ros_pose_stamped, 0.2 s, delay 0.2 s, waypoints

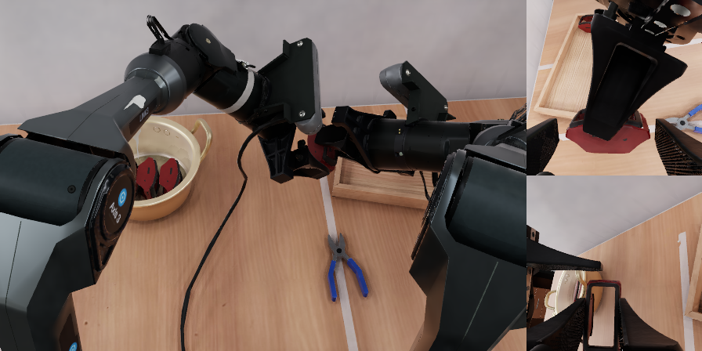R 365 -138 136, 55 67 -51, 8 -65 -76, 29. L 362 -117 135, 7 -68 -73, -99 4 -14, 82. Camera -133 -22 713, 61 -3 -79, -5 -100 0
right_pose: {position: {x: 0.3647, y: -0.1377, z: 0.1358}, orientation: {x: -0.864, y: 0.084, z: -0.276, w: 0.413}}
right_gripper: {position: 0.0288}
left_pose: {position: {x: 0.3618, y: -0.1168, z: 0.1353}, orientation: {x: 0.623, y: -0.690, z: 0.299, w: 0.215}}
left_gripper: {position: 0.0818}

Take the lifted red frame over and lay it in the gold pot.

right_pose: {position: {x: 0.3648, y: -0.1382, z: 0.1356}, orientation: {x: -0.863, y: 0.084, z: -0.279, w: 0.412}}
right_gripper: {position: 0.0220}
left_pose: {position: {x: 0.3599, y: -0.1205, z: 0.1332}, orientation: {x: 0.621, y: -0.692, z: 0.298, w: 0.216}}
left_gripper: {position: 0.0819}
